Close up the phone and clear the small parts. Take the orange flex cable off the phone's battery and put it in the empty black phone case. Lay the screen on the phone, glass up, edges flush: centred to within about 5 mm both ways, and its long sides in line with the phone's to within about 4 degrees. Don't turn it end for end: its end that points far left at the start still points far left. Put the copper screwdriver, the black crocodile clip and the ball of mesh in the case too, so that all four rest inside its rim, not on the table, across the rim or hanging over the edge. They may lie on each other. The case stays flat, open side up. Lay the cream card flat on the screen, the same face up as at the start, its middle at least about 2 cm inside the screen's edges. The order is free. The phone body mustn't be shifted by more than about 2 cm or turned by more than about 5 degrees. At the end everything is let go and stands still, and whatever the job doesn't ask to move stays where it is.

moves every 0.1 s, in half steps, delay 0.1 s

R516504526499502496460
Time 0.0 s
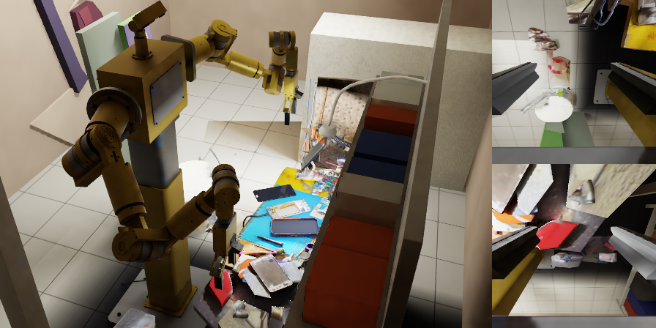C534 R481792523499600501466500406092e435739505 L547788751503600499467500405093e534742795

R529510549495504493460
R545514581494504489460
R557516601494506485464e540508549
R562518609494504483480e539504554
R559518602490504485493
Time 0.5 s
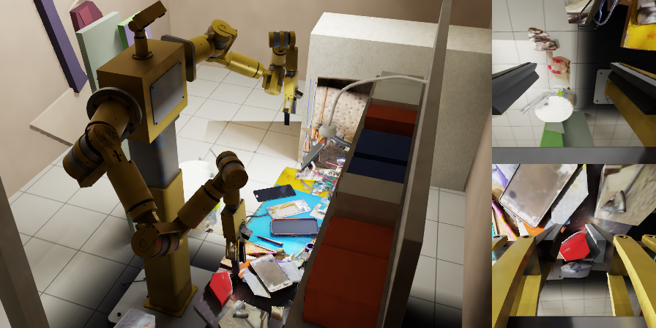C534 R493795541510599495460500409028e443743515 L547788751503600499467500406093e534743794

R560516610493504486500
R561516612494504485500
R559518612494504485500
R557520613493506486500e532502593
R556518609493506486500e529496594
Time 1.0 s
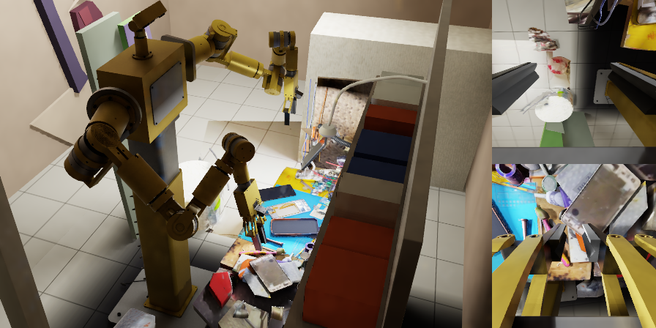C534 R512799569525596487454500411024e453746538 L547788751503600499467500405093e534742794

R556516605493504486500
R546522590496504489500
R533526577495502491500
R514534544
R499540520
